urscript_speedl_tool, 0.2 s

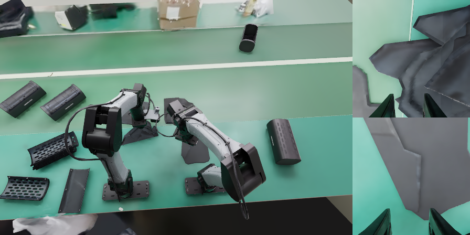R 47 757 344, 7 99 13, 91 -1 -42, 37. L -184 817 456, -2 100 3, 17 3 -99, 28. Camera 854, 0 85 52, 100 0 0

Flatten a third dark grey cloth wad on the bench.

speedl(in_tool([0.000, 0.000, 0.000, 0.00, 0.00, 0.00]), a=5) # right
rq_move(156) # right
speedl(in_tool([0.002, -0.003, -0.001, -0.02, 0.01, 0.00]), a=5) # left
rq_move(184) # left
